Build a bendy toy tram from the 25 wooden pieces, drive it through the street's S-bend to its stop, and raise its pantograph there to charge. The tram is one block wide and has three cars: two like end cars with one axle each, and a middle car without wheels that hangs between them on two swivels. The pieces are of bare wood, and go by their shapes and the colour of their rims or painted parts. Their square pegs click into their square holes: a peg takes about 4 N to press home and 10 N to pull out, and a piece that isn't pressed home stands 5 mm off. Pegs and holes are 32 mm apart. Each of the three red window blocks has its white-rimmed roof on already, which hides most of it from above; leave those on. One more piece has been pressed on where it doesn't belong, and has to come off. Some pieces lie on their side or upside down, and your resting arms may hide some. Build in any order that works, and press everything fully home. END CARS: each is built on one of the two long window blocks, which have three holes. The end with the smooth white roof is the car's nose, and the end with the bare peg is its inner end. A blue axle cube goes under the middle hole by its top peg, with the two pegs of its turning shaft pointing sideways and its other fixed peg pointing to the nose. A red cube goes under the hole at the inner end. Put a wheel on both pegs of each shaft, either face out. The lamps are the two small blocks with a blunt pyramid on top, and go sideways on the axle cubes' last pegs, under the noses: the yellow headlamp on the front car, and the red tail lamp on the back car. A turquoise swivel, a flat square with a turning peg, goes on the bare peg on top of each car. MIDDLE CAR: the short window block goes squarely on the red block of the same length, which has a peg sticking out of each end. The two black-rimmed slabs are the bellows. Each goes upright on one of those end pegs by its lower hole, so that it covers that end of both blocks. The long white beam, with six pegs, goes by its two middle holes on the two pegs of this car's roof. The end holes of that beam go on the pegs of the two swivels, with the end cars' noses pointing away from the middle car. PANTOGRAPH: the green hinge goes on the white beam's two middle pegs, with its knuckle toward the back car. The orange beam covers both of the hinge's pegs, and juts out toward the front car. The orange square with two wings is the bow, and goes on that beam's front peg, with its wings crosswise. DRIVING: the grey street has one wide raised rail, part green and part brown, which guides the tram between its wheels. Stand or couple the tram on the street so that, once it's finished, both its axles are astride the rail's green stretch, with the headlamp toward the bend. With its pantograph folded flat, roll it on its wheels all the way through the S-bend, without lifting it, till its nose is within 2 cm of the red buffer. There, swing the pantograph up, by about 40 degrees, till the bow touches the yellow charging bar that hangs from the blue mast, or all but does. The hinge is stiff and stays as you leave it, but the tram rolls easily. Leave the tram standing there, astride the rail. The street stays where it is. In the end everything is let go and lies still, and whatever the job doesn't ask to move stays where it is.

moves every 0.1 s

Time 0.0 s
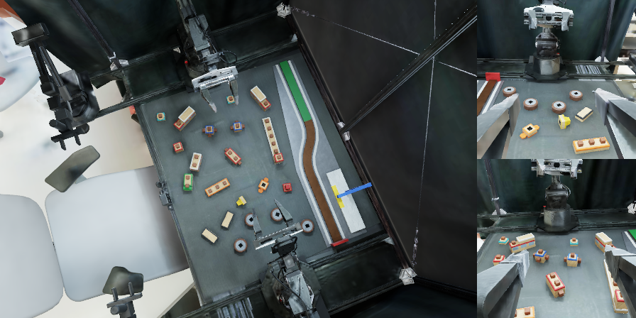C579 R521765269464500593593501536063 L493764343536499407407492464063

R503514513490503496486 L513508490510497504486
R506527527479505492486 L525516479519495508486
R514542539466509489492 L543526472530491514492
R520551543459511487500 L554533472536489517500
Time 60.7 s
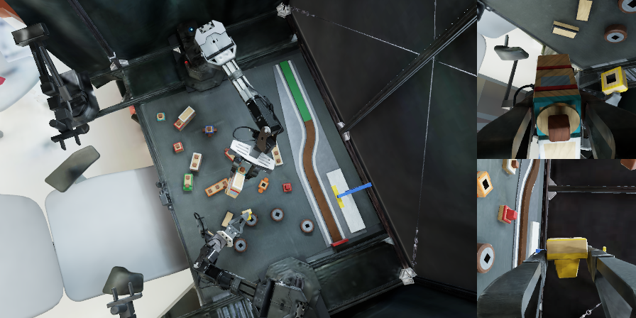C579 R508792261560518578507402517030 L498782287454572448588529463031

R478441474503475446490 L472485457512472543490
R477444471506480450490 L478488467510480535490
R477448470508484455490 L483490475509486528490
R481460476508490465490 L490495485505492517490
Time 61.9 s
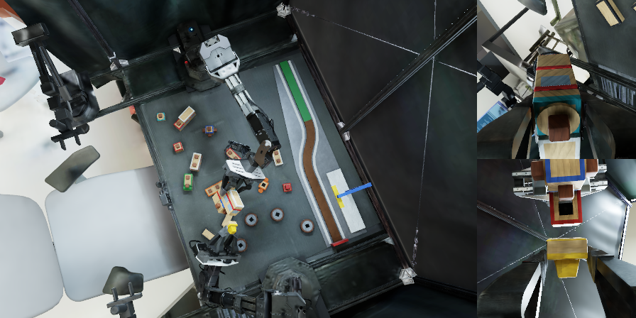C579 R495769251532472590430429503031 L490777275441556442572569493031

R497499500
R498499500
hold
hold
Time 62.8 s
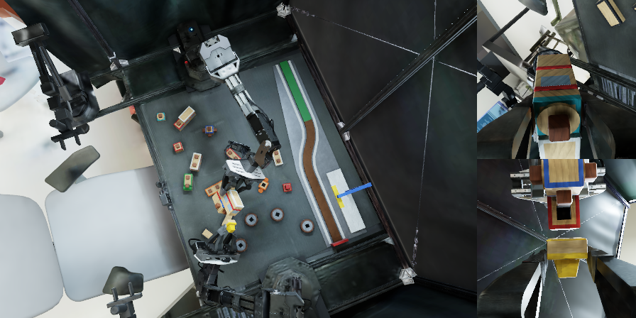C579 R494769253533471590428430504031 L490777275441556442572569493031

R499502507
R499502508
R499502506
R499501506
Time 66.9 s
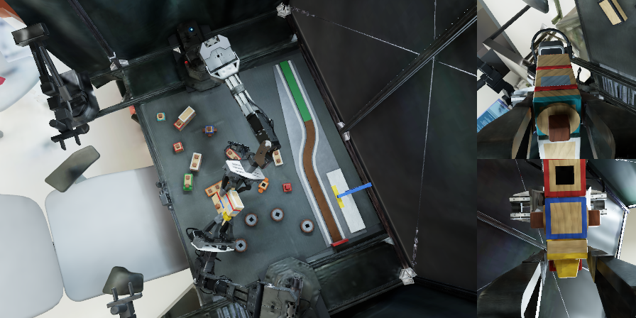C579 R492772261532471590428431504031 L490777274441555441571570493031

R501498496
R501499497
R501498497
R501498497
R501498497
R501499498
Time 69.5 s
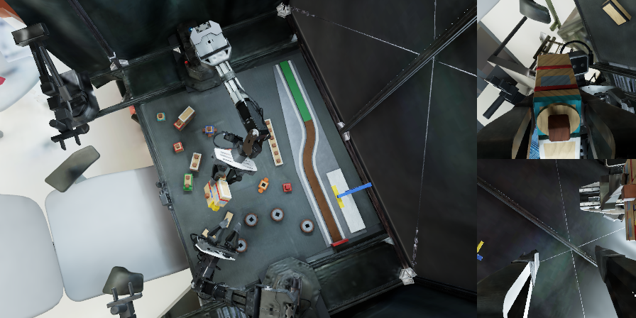C579 R500781257549490587435429528049 L481771283445562444581556482031

R560546516472531521517 L467493534498512484490
R560552507471535528509 L476498529499509488490
R557556498471537533500 L482501524500507490490
R541554488474538540500 L489503514501504494490
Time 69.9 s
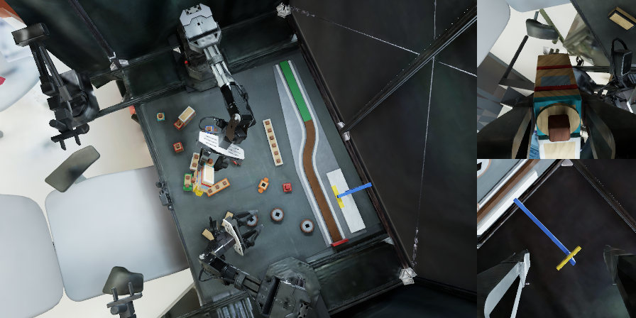C579 R521799259575537554481434572061 L473767293449568448586543472031

R528552482477539543500 L495505505501502498490
R508544482483538546500 L497506501
R494537483488538547500 L499507500
R479524492494538548500 L499506500
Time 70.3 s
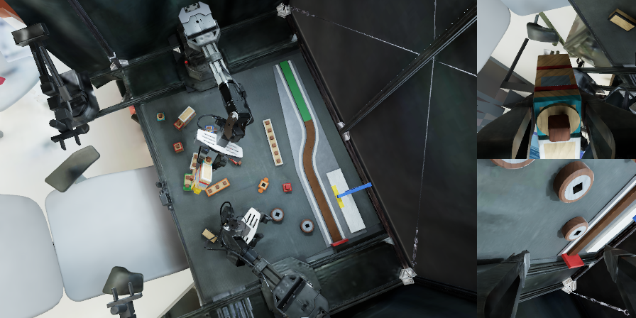C579 R527814252557582509548458577061 L473768294449569449586542471031

R469514501498538548500 L499505500
R467504512502535543500 L499504499
R467497520505532538500 L499504499
R474497522506524528500 L499504499
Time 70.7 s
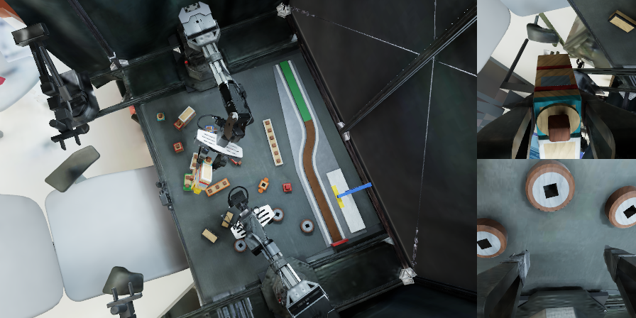C579 R519817254513599496587490548061 L473768294449569449586542471031

R479498522506519521500 L499503499
R486508516504511511500 L499502499
R492517511503507504500 L500502499
R495516506501503501500 L500502499
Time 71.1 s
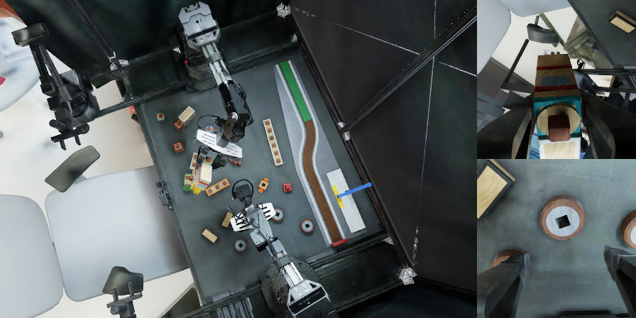C579 R515820258501600500593499536061 L472768294449569449586542471031

R497509503 L500502500
R498504501
R498503501
R498503502
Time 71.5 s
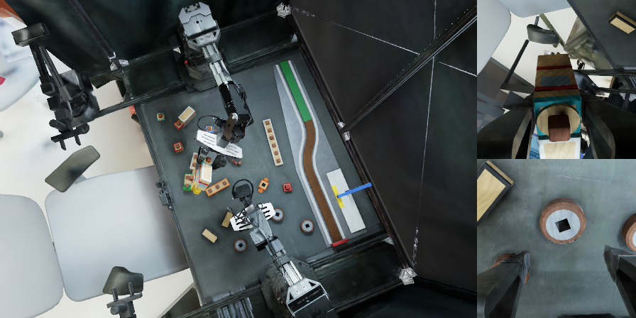C579 R515821259501600500593499536061 L472769294449569449586542471031

R498502502
R498502502
R499501501
hold
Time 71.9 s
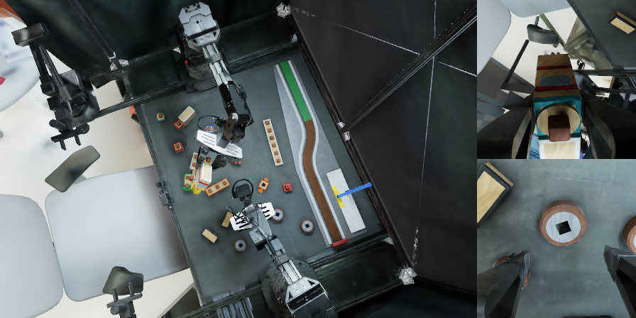C579 R515822259501600500593499536061 L472769294449569449586542471031

hold
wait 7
R500511501
R500521501500501499500
R501530499
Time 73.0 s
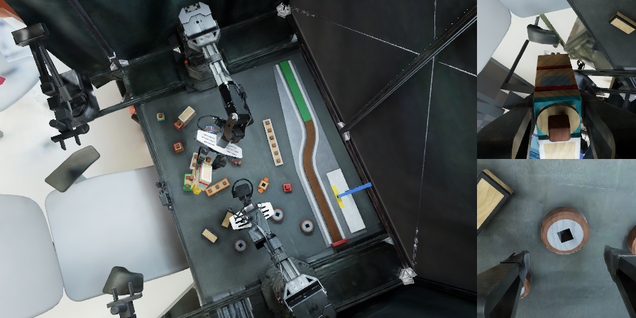C579 R514826259500600500594500534061 L472769294449569449586542471031

R501533499
R501531498
R501527498
R501516498
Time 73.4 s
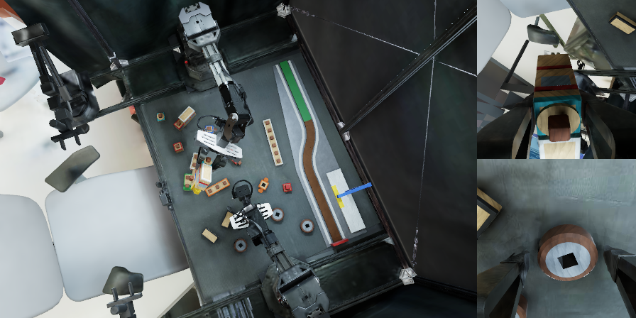C579 R514835260501600500594499534061 L472769294449569449586542471031

R501508497
R502503497
R502502497
R501501497499499500460
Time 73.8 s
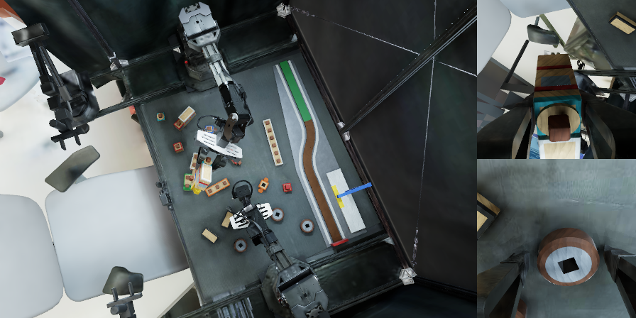C579 R514836260501600500594499534056 L472769294449569449586542471031

R501501497499499500460
R501501498500499499460
R501501498500500500460
R501501498499500500460
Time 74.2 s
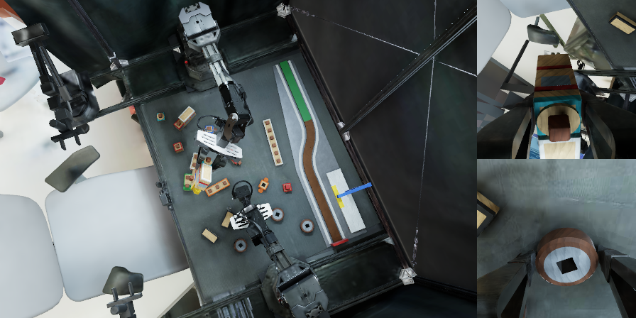C579 R514836259501600500594499534051 L472769294449569449586542471031

hold
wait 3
R500487500
R498472501500499500490
R495454510507498503490
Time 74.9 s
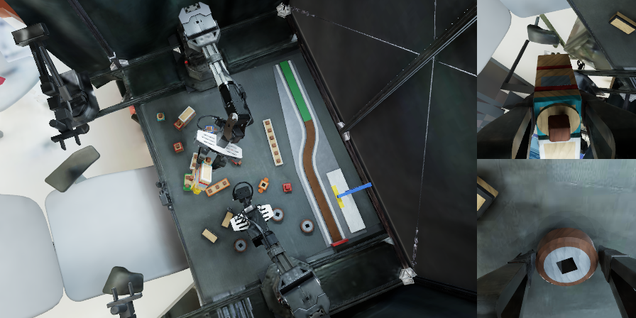C579 R515832258502600498594499535051 L472769294449569449586542471031

R492442520513497506490
R492443522516496507490
R493448522517496507490
R494458520515497506490
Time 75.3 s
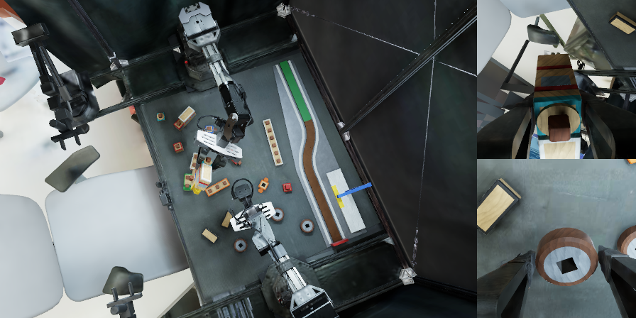C579 R513816262495599512592500539051 L472769294449569449586542471031

R496465517513498505490
R495458518515500507490
R495447521519502510490
R494433523523509514490 L514507498496504487490
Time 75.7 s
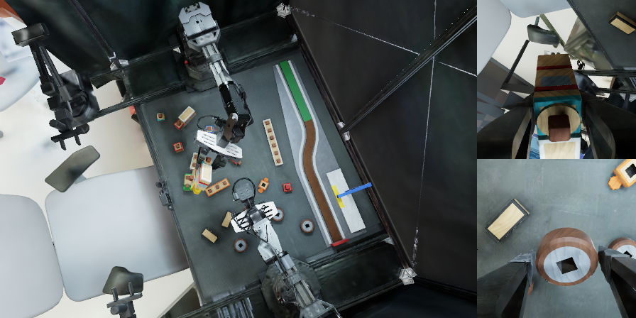C579 R512804266487595528592501539051 L473769294450570449586540470031

R495424523525515518490 L527514496492509474490
R495429519521517519490 L543516493489515459490
R495438514517516519490 L554515492487518450490
R496448511513515517490 L559508492488522446490
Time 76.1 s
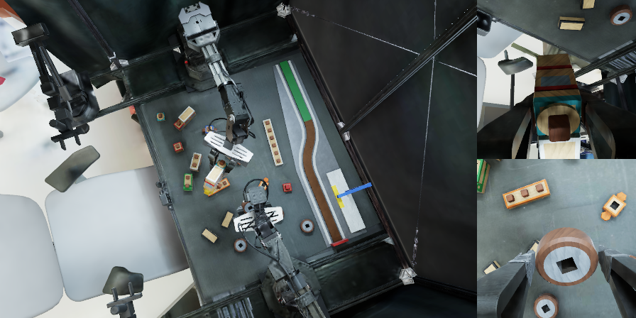C579 R511785270477583550597514521051 L488775292476581447586492449031

R496454510511513516490 L561502493490524444490
R497450509511515519490 L556495495494523447490
R498442508512518524490 L551488496496522450490
R499448509511516522490 L540485498499518459490
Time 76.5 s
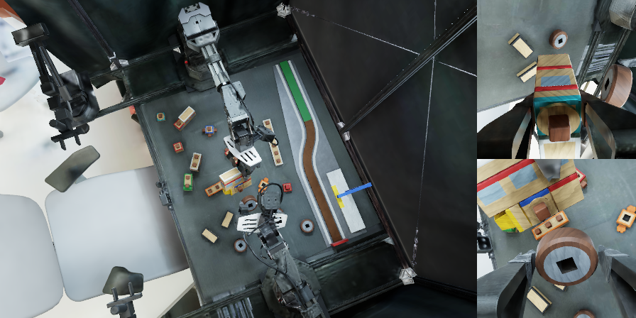C579 R511771271471572563594535503051 L507776290510582443547446431031

R500458510509513518490 L531485499500515468490
R501479514506509510490 L518487500500508481490
R503496518504507504490 L509489500499503490490
R503498515503505501490 L504490500498501495490
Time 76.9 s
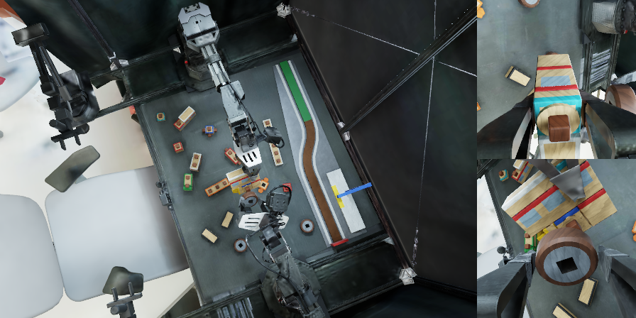C579 R511766274470565570589545496051 L512775290520579443529439426031

R502499510502503500490 L502489500498501496490
R502497506 L502490501498501497490
R501496505 L502491501498501497490
R501496505 L502492501498501497490
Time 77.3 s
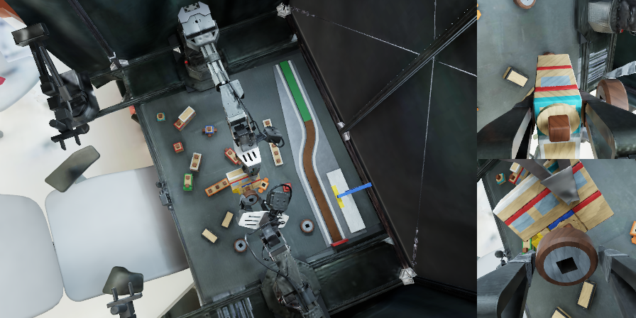C579 R511767275471565570589545495051 L512773289522578441527438427031

R501495505 L501495501
R500495504
R500495503
R500495502
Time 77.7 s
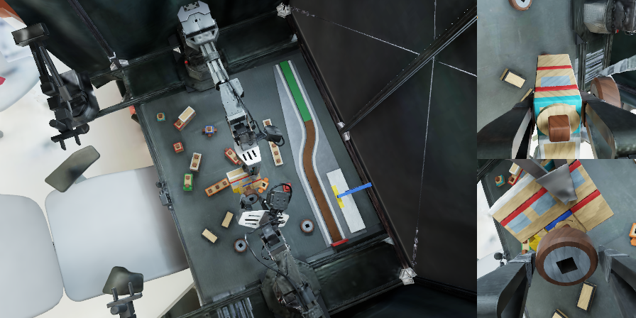C579 R511767275472565571589545495051 L513772290522577441526437427031

R499495502
R499497501
hold
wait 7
R500502502499501500490
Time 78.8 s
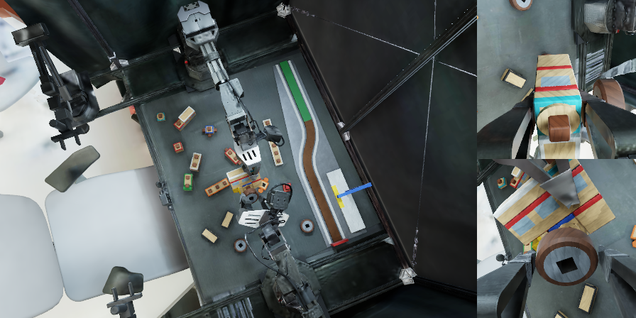C579 R511766276472564571589545494051 L513772290522577441526437427031

R501504503
R502505504499502501490
R502505505
R502507505
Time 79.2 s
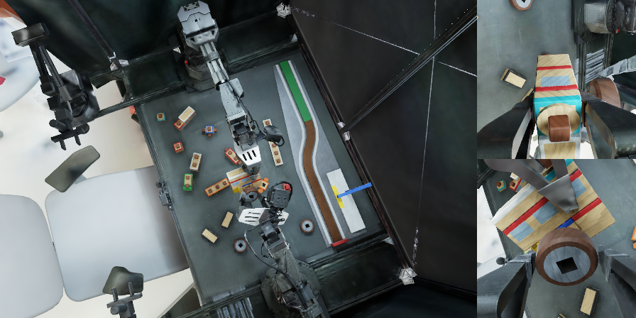C579 R511767277472564572589546493051 L513772290522577441526437427031

R501508505
R501508503
R501508501
R501507500
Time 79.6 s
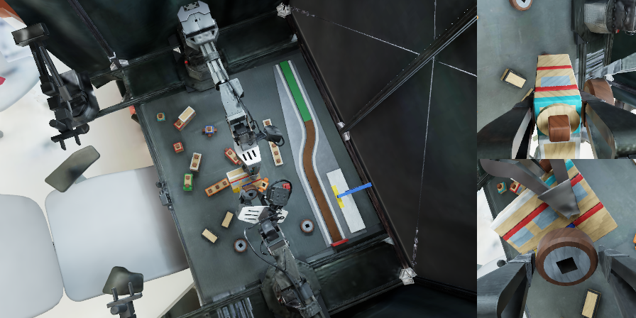C579 R511767279472564572588546493051 L513772290522577441526437427031

R501508500
R501508500
R502507499
R502508499
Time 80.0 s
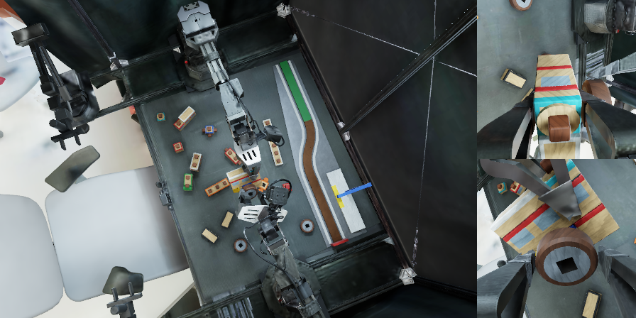C579 R511768279472563572588547493051 L513772290522577441526437427031

R502507499
R502508500
R501507500
R501506501
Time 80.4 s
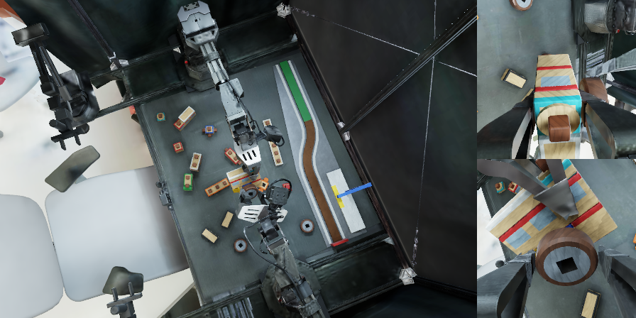C579 R511769279472564572588546493051 L513772290522577441526437427031

R500506502
R500505502
R500504501
R500503501 L501497499
R500503500 L501498499
R500503500
R500503501 L500498499
R501503501
R500503500
R500503500 L500498499
R502494492 L500498499
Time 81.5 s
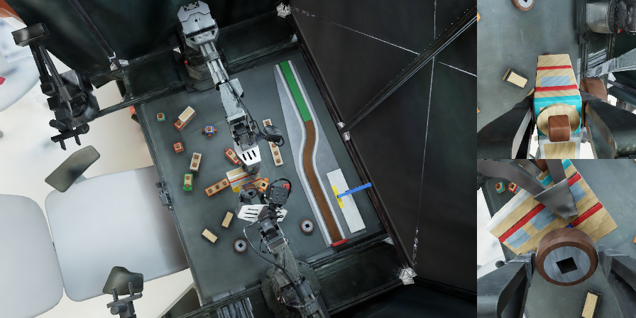C579 R511769279473564572588546492051 L513773290522578441526437427031

R503483483500499500490 L500498499
R501479480501497500490
R497476482503495501490
R496483489504496501490
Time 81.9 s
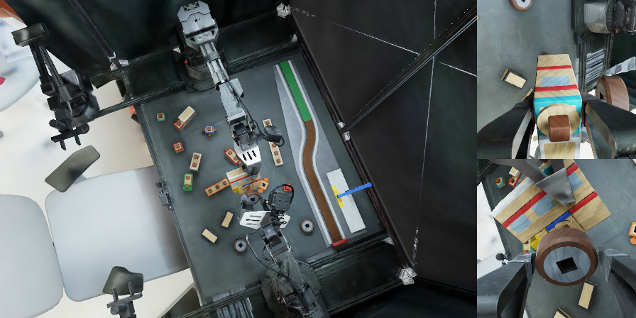C579 R512765274472564571589546494051 L513772290522577441526437427031

R496489494503497500490
R497500503502499500490
R499509509500502499490
R501509508
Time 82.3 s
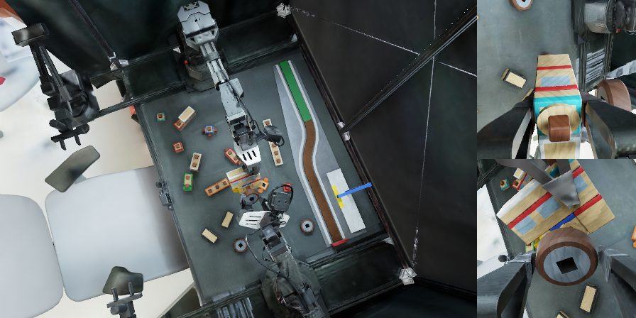C579 R511766276472563572589546495051 L513772290522577441526437427031

R501506503
hold
hold
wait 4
R500502500
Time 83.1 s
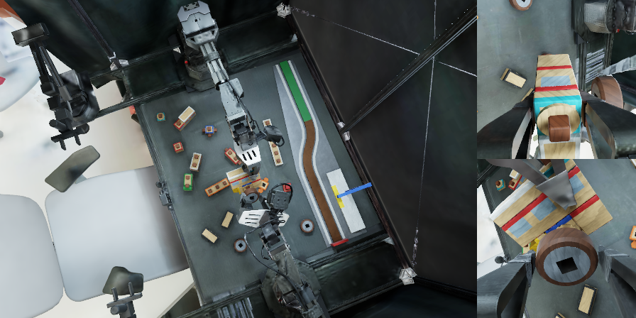C579 R512767276473564572589545494051 L513772290522577441526437427031

R500503502499501501490
R500504503
R500504504499502501490
R500505505
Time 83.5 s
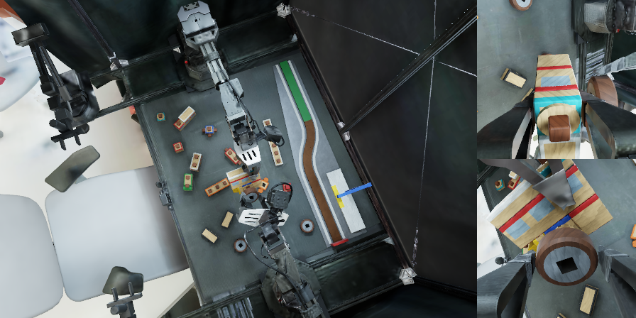C579 R511768277473564572588546492051 L513772290522577441526437427031

R500504506
R500504505
R500503503
R501502503
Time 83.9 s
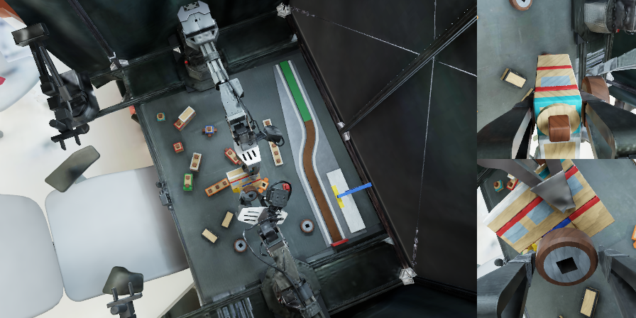C579 R511769278473564572588546492051 L513772290522577441526437427031

R501501502
R501501502
R501501502
R501501503
R500500502
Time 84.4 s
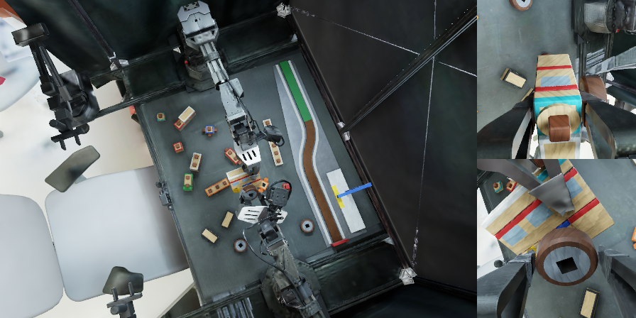C579 R511769279473564572588546491051 L513772290522577441526437427031

R500500502
R500501501
R499502502
R499503503
R499502503
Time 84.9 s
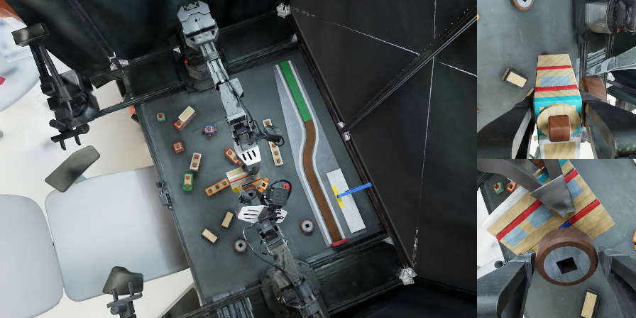C579 R511770279473564572588546492051 L513772290522578441526437427031

R500502502
R500502502
R500502502
R500500500
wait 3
R503491490
R505482480501499500490
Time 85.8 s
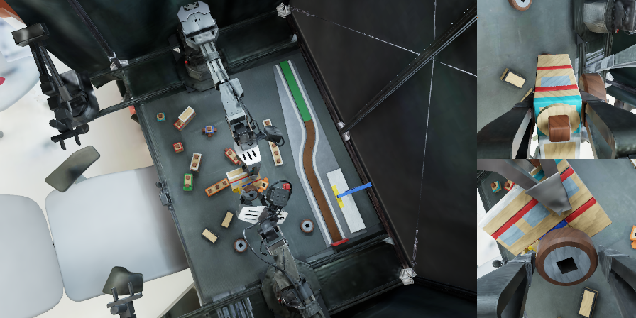C579 R512769277474565571589545491051 L513772289523577440526436427031

R503477477502497500490
R500475479503495501490 L499501502
R499480485502495500490 L499501502
R499484489502496500490
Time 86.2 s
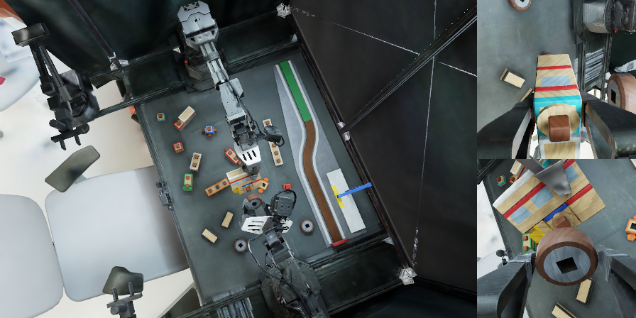C579 R513764271472564571589545494051 L513772289522577440526436427031

R499497500501500500490
R500506509501502500490
R499507509
R499506505
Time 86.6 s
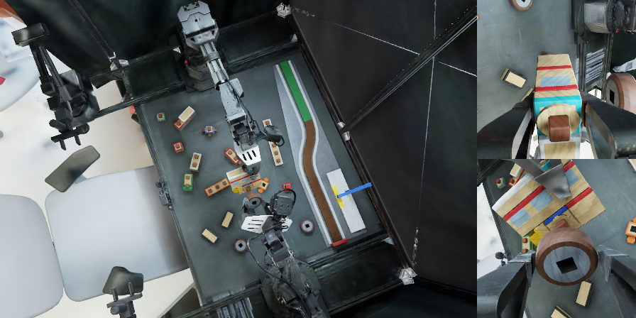C579 R513764272473564572589545494051 L513772290522577441526437427031

R500502502
hold
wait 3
R499502502500499498490
R498504504501498496490
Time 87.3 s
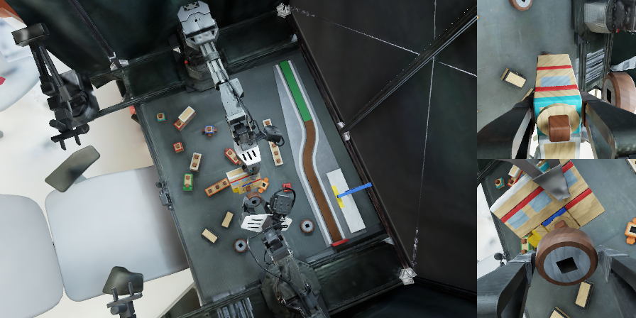C579 R513765273473564572589544494051 L513772290522577441526437427031

R497503504501498497490
R497503504501497496490
R497503504501496495490
R497502503501496496490
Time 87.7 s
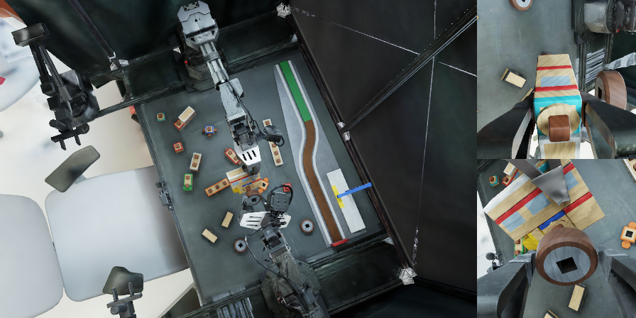C579 R513767275475565572592540496051 L513772290522577441526437427031

R496500504502496497490
R496500505502496496490
R497500504502497497490
R497501504502497497490
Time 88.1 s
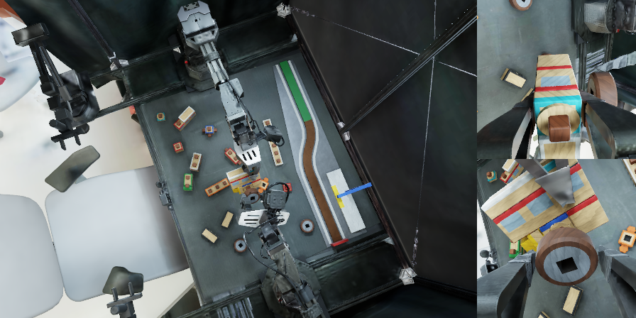C579 R512768276474565571593536500051 L513772290522577441526437427031

R497500505503496496490
R498501503502497496490
R498501503501498498490
R498501503
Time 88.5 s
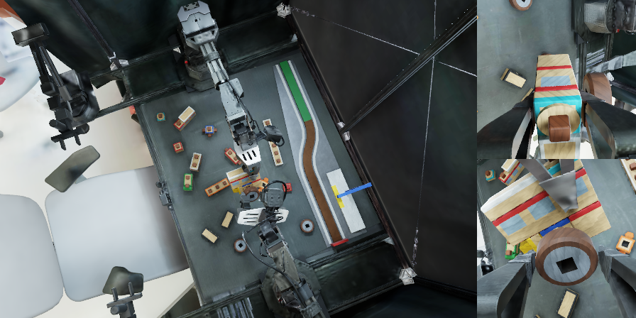C579 R512769278475565572594533503051 L513772290522577441526437427031

R497501503
R498500502
R499500502
hold
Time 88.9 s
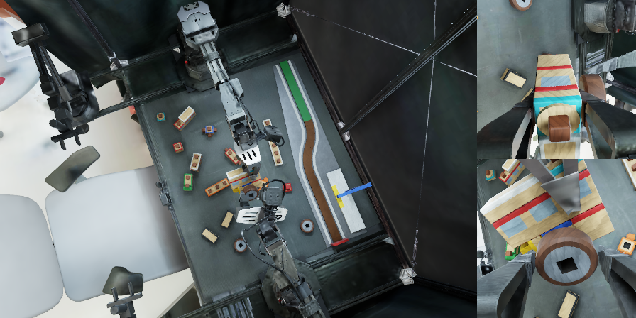C579 R511770279475565572594533503051 L513772290522577441526437427031

R500499501
R499500501
hold
R499500501
R499501501
R499501502
R499502502
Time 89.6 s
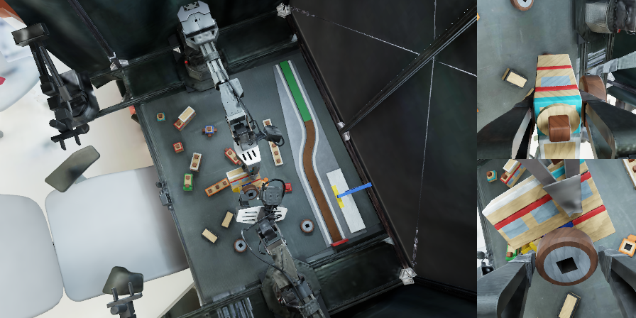C579 R511770279474564572594534504051 L513772290522578441526437427031

R499503503
R500503502
R499502501
hold
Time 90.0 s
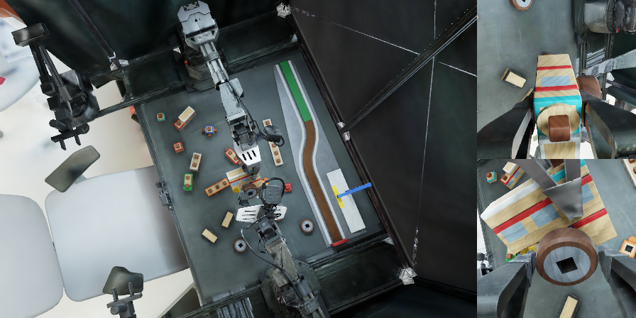C579 R511770280474564572594534504051 L513772290522577441526437427031

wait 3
R500503500 L500497498499499500490
R499505502 L500495497498499500490
R499506503 L502493496497499500490
R500506503499500499490 L502490494496499500490
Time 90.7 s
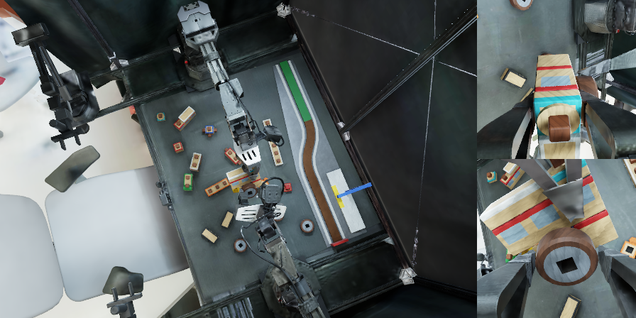C579 R510771280474564572594534504051 L512772290522577441527437427031

R500506503 L502487493494499500490
R501507502 L502486492494499500490
R501506502 L502486493494499499490
R501506502 L502486493494499499490
R501505502 L502490494496500499490
R501503502 L501492496497500499490
R501503501 L501495498498500499490
R501502501 L501497499500500499490
R500502501 L501499500501500499490
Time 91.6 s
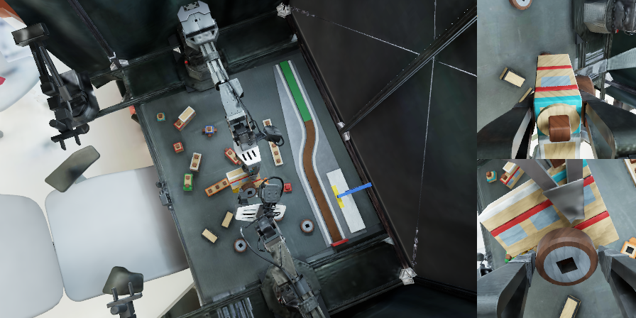C579 R510771281474564572594533504051 L512772290522577441527437427031

R500501501 L500501501
R500498498
R501497495
R501498495
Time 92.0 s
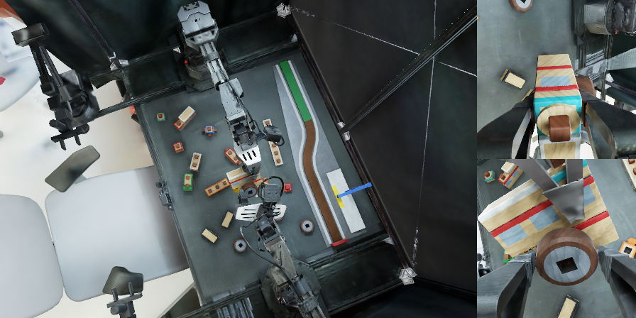C579 R511771281475565572594532504051 L513772290523577441527436428031

R501498496
R500499497
R500499497
R500499497
R500499497
R500499497
R500500497
R500499497
R500499497500500501514
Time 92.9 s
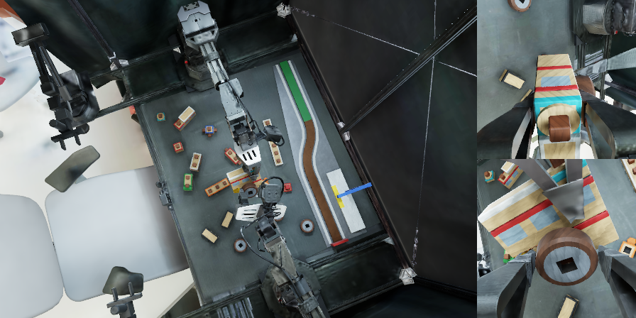C579 R511771281475565572594532504051 L513772289523577441527436428031

R500499497500500501512
R500500498500500500510
R499497499
R499497500 L500502500
